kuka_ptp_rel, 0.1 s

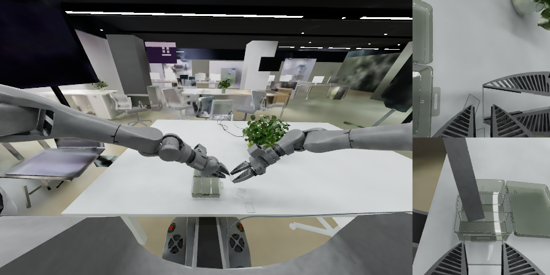R joints 19 -74 -133 -103 49 3 48, 188 -142 112, 2 71 -71, 100 -3 0, 44. L joints -13 54 125 -129 -154 -1 19, 177 -92 141, 24 -69 -68, -2 -71 71, 19. Base. Camera -240 24 601, 87 -2 -50, -2 -100 2

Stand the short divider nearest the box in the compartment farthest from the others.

R: GRIP(41.2)
L: PTP_REL {A1 0.60, A2 -1.02, A3 -0.30, A4 0.50, A5 -0.06, A6 -0.56, A7 -0.04}
L: GRIP(20.3)
